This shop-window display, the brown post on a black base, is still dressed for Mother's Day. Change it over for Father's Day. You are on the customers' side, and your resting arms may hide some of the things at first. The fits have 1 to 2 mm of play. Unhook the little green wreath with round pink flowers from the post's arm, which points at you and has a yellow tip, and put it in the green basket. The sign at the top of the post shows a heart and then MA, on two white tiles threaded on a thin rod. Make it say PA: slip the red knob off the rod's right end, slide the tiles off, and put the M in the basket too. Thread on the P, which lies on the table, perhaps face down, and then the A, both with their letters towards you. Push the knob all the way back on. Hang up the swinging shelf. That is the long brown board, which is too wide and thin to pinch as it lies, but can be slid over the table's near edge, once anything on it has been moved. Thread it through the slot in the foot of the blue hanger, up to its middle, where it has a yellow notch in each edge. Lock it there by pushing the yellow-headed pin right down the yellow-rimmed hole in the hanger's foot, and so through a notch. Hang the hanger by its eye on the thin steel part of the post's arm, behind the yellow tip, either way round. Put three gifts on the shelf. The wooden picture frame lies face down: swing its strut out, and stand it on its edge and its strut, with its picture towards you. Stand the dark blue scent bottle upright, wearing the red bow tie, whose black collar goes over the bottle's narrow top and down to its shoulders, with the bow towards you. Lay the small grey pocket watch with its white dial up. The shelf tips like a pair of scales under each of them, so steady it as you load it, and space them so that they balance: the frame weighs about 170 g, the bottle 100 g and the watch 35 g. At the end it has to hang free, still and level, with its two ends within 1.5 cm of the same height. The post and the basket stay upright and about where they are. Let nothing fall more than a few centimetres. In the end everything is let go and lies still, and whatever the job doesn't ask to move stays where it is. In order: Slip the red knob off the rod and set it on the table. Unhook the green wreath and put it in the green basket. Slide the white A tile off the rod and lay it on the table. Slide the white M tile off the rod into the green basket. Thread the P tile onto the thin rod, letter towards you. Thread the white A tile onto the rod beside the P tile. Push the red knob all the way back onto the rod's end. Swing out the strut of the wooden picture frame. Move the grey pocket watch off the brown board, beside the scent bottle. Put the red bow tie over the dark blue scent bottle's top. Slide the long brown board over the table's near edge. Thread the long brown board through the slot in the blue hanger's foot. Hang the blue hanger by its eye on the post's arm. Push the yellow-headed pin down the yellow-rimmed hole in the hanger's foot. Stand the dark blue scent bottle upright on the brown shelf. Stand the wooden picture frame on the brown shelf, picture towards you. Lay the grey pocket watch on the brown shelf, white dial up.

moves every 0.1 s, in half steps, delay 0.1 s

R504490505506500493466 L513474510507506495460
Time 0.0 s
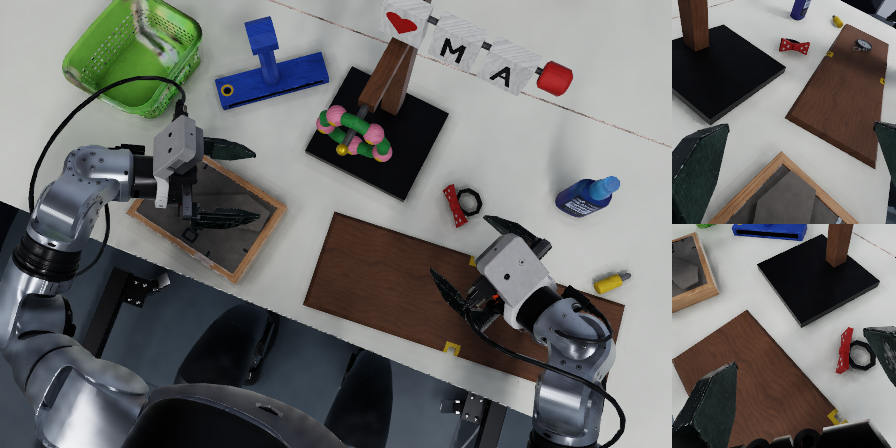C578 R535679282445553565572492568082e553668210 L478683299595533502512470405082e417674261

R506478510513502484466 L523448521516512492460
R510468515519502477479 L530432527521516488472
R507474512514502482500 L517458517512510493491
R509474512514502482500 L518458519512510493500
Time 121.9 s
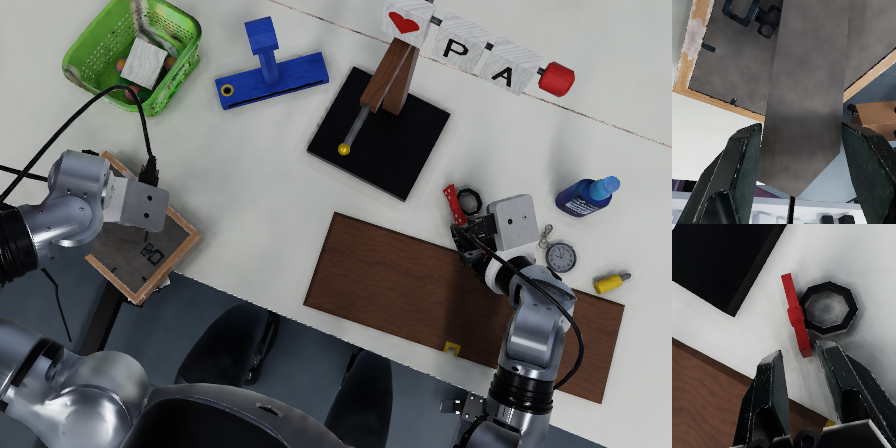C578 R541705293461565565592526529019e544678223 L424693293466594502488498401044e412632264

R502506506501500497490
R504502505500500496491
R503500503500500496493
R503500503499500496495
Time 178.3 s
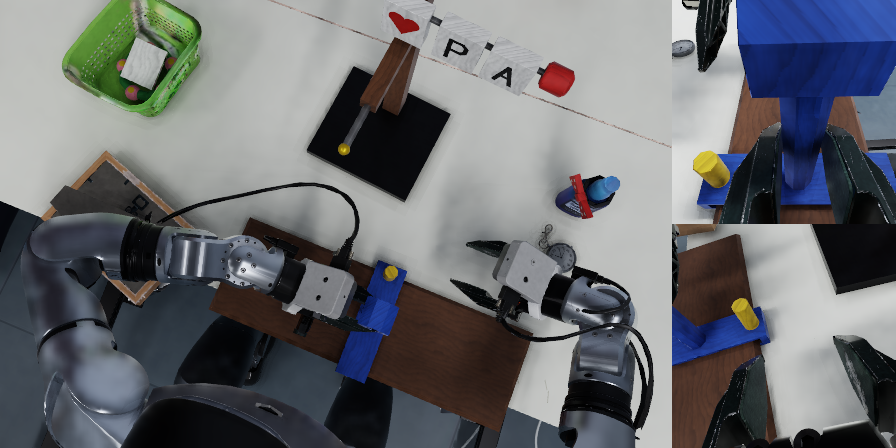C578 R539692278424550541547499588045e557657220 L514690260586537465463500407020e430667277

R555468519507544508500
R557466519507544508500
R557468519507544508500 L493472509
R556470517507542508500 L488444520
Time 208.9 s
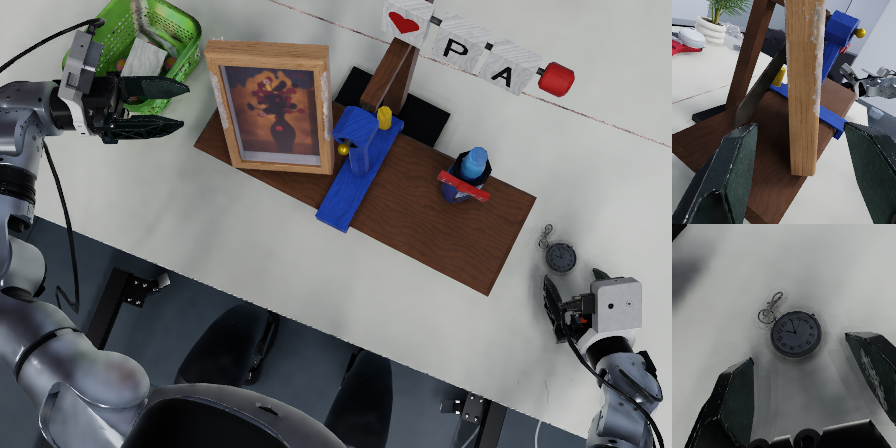C578 R576703276489556582599500513060e557655208 L460666318600498502501460408049e417657272

hold
hold
R498510512
R497516520
R497520525
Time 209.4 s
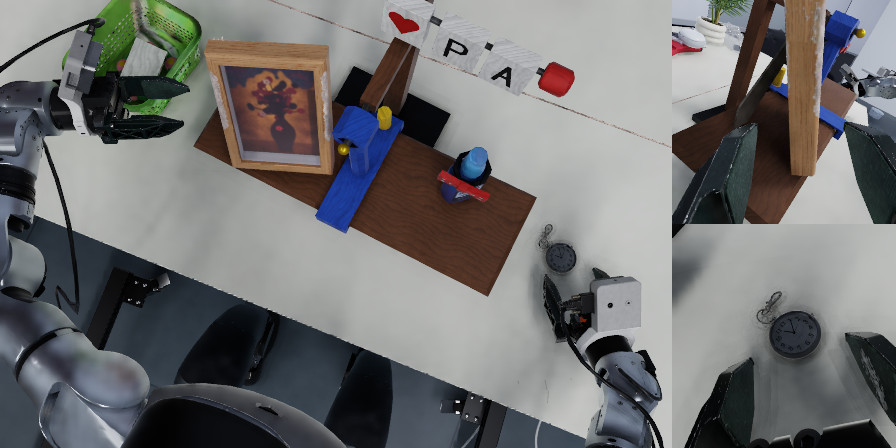C578 R575704278489555583599500513060e557656209 L460666318600498502501461408049e417657272

R499518520
R498516516
R496514512
R496512512
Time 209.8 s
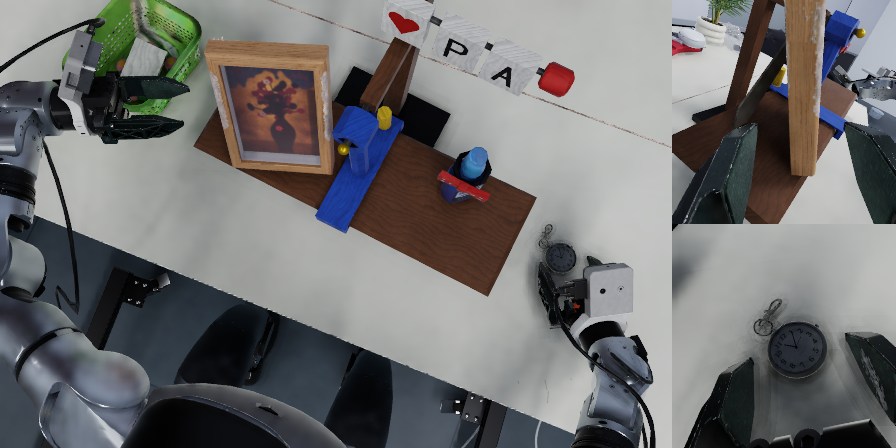C578 R575707281489555583599500513060e557659212 L460666318600498502501461408049e417657272

R496510512
R498510512498498501494
R498508512498498501494
R498506507498500501488
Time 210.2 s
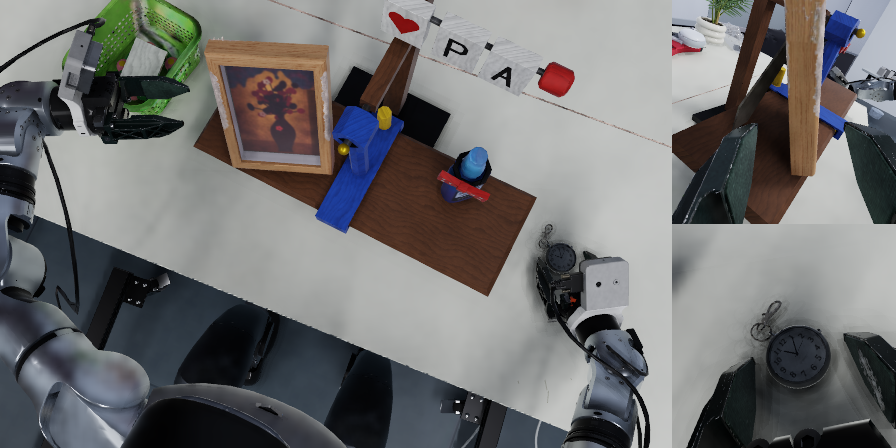C578 R575708283489556582599500513055e556661214 L460666318600498502501461408049e417657272

R499502503498500501488
R496502501500500500488
R498502501500500500488
R498502501500500500488
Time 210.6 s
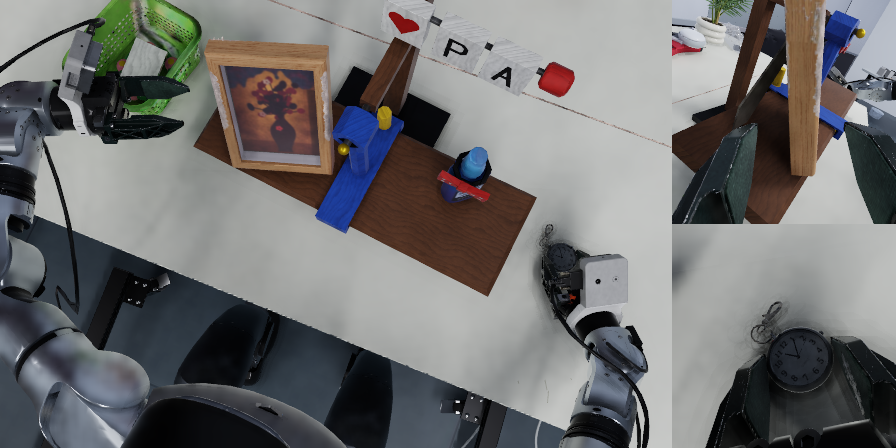C578 R575709283490556582599500513040e556661215 L460666318600498502501461408049e417657272

R498502501498498501488
R498502501498498501494
R496502501501500502494
R498500501501500502494
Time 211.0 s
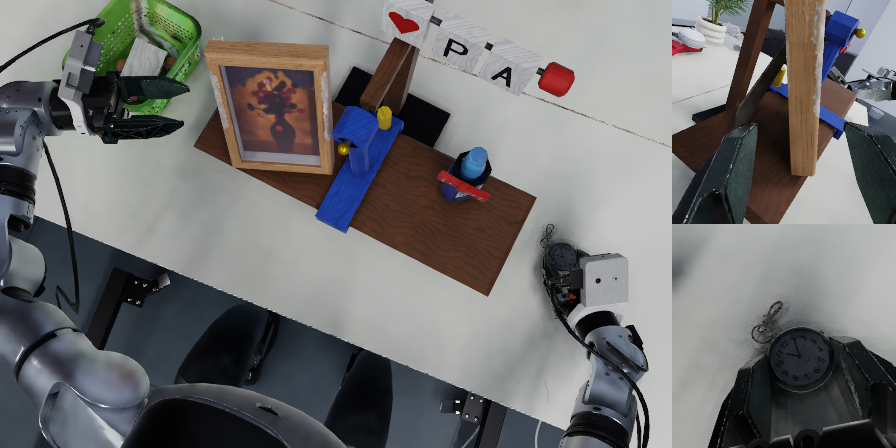C578 R575709284489556582599500513040e556661215 L460666318600498502501461408049e417657272

R498500501501500502504
hold
hold
R497468497498498501500
R497436493498494501500
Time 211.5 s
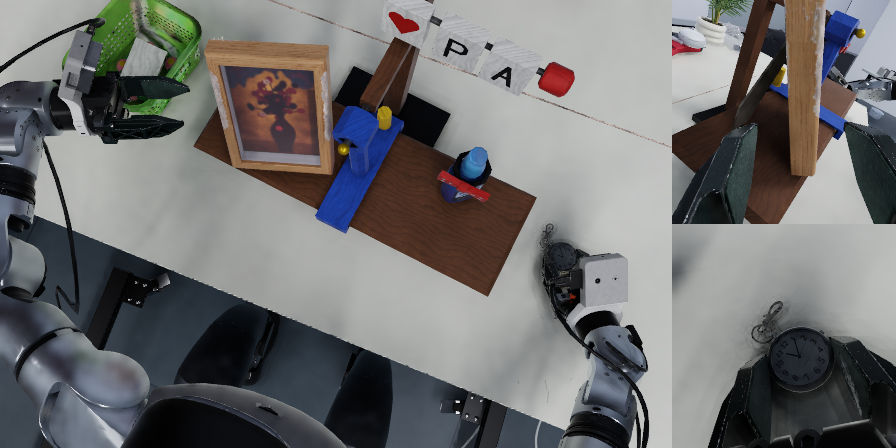C578 R575708283489557581599500513040e556658214 L460666318600498502501461408049e417657272

R486402480498482501500
R475386473498472501500
R458380469498466501500
R443384471498462505500
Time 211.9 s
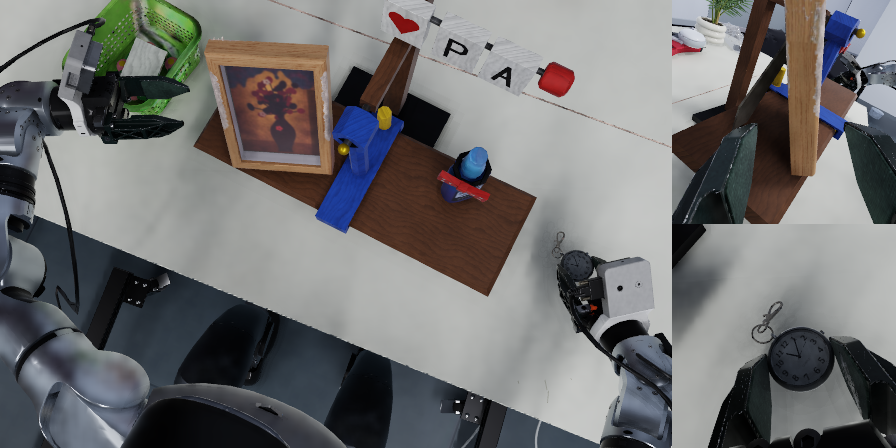C578 R573691277480561577597499526040e558647208 L460666318600498502501461408049e417657272

R425392480500462506500
R415398486500464506500
R411420496502470506500
R412438505504476505500
